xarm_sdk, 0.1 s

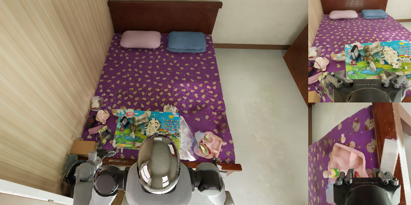R 320 -510 62, 66 -26 -70, -70 11 -70, 48. L 294 337 511, 77 -22 -60, -25 -97 4, 102. Camera -157 3 1712, 56 2 -83, 0 -100 -2
right.set_servo_cartesian([320.1, -510.2, 61.9, -134.8, -6.4, -105.3])
right.set_gripper_position(401)
left.set_servo_cartesian([294.1, 336.9, 510.7, 176.5, -53.3, -11.7])
left.set_gripper_position(850)

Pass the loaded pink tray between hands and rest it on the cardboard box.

right.set_servo_cartesian([320.1, -510.2, 61.9, -134.9, -6.5, -105.2])
right.set_gripper_position(383)
